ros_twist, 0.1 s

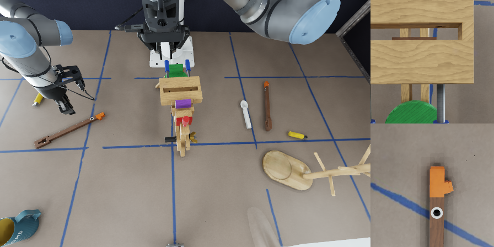R 470 -413 133, 7 -13 -99, 88 48 0, 27. L 414 -14 354, -10 1 -99, 5 -100 -1, 28. Camera 807 5 703, -41 7 -91, 6 100 5

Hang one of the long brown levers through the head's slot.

right_twist: {linear: {x: 0.065, y: -0.161, z: -0.191}, angular: {x: 0.31, y: 0.17, z: 0.00}}
right_gripper: {position: 0.027}
left_twist: {linear: {x: 0.000, y: 0.000, z: 0.000}, angular: {x: 0.00, y: 0.00, z: 0.00}}
left_gripper: {position: 0.027}
